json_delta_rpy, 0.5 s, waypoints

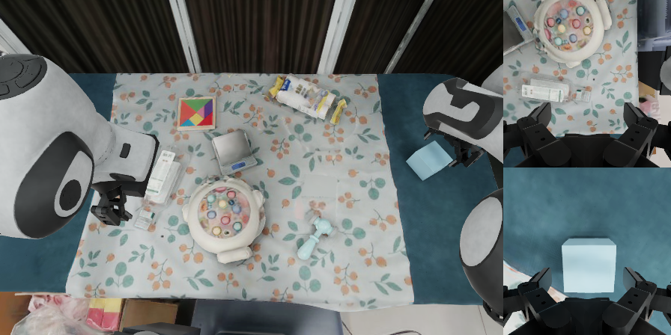R 605 -438 94, 0 0 -100, -79 -61 0, 85. L 325 253 301, 0 1 -100, -100 0 0, 85. Camera 159 -7 857, 40 7 -91, 13 -99 -2

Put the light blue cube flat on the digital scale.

{"right": {"position": {"x": -0.5, "y": -0.3, "z": -58.8}, "rotation": {"roll": -0.1, "pitch": 0.2, "yaw": -0.1}, "grip": 0.53}}
